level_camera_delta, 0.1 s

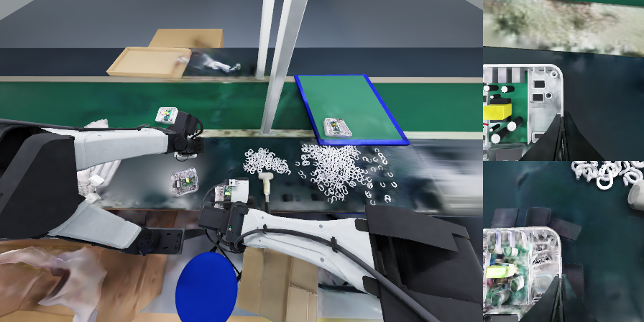R -11 537 95, 1 83 56, 100 -1 0, 2. L -218 542 325, -6 89 45, 99 1 11, 2. Camera 562, -1 91 42, 100 1 0

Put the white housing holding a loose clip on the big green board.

R500459500500500499498 L501459502502500499498
